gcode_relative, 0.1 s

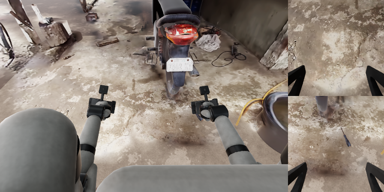R 592 -270 499, 75 -12 -66, 1 -98 19, 89. L 597 289 503, 75 13 -65, -1 -98 -21, 89. Base. Camera 63 61 1120, 70 0 -72, 0 -100 0

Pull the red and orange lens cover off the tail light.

M100 (base) 4.9 1.4 0.0
